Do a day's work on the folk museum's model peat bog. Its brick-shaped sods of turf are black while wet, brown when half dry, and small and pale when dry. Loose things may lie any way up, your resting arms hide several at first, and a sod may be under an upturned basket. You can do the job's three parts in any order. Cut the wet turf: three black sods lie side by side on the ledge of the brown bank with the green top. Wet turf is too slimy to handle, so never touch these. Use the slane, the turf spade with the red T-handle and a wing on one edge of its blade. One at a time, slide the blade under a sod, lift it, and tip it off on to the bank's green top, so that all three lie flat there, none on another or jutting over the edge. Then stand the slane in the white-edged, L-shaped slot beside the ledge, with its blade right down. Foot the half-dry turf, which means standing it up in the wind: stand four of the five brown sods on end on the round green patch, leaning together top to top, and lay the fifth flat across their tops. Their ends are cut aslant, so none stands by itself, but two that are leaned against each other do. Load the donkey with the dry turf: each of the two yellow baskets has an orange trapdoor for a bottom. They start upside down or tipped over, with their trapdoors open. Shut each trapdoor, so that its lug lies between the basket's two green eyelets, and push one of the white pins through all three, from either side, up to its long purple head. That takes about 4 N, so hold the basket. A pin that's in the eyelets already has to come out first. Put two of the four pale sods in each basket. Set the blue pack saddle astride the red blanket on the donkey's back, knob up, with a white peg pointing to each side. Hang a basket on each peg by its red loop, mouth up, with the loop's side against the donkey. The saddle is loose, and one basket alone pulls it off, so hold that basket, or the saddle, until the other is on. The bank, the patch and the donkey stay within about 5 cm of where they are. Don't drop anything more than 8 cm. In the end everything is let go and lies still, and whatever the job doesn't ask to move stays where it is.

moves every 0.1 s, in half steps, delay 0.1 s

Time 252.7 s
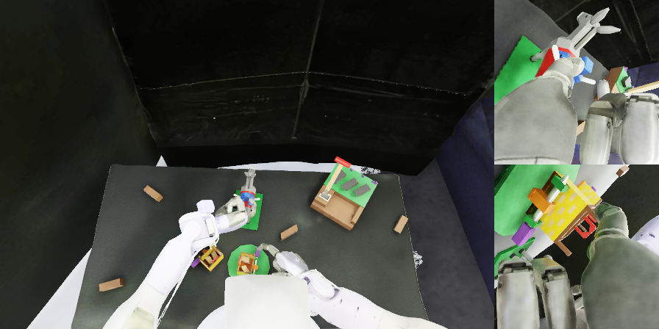C562 R516806314420560502490491401084e621752251 L501778364527524593596486476031e424762260

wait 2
Le500500500
L497500501502500505500e497498501
L495498502508500511500e495496502
L493496505514500518500e492492503
L490494506516502521500e491490505
L488492507521502526500e488488505
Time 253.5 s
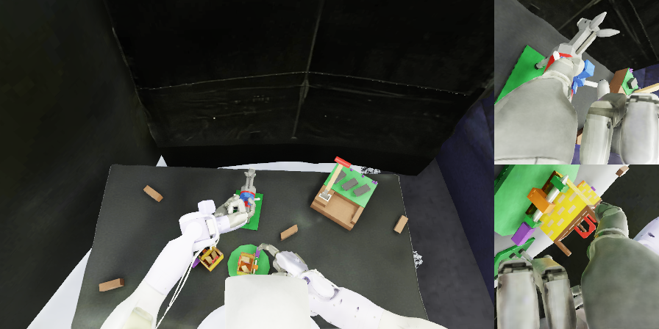C562 R516806314420560502491491401084e621752251 L500777365525520595597497475031e422761261

L485488508523502531500e486486506
L482482509526500533500e484484505
L481478511532500536500e482482505
L481476511534502539500e481482506
L481468511536504540500e481480506
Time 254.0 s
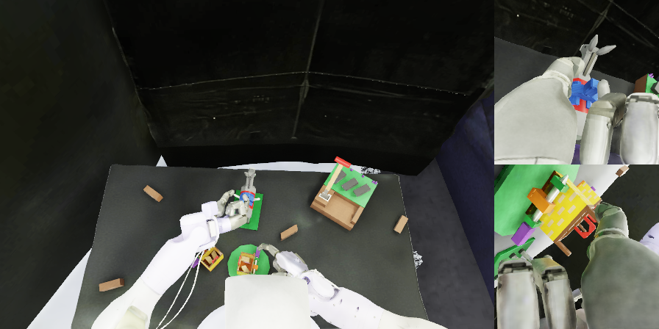C562 R516806314420560502491491401084e621752251 L495774367522503597592532478031e418757262

L482462509538504541500e479478506
L483456507541502543500e478476505
L485450504544502542500e479476503
L488446501544504542500e479476503
L493444496546506543500e479474503
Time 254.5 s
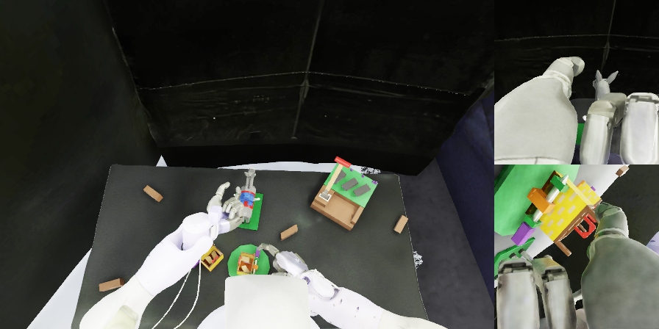C562 R516806314420560502491491401084e621752251 L491762369529477593571570495031e413751263

L497440492547506541500e478474500
L501440485546508538500e478474500
L505440480548508539500e479474498
L510442476546508538500e480474499
L514444471545510535500e481474497
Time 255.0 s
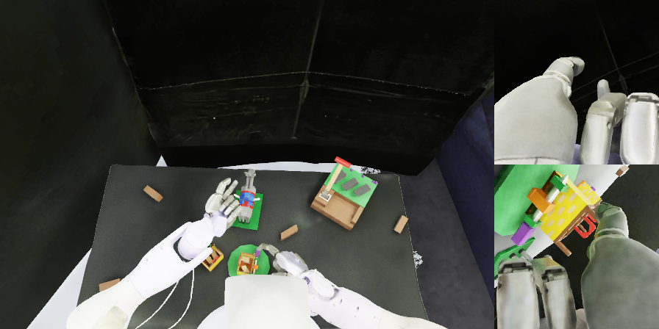C562 R516806314420560502491491401084e621752251 L492747365549454574541587527031e408745263

L516448468546510534500e482476496
L519454462542510532500e482476496
L519458461539510530500e482476496
L519462461538510527500e485478495
L519468461536510527500e487482494
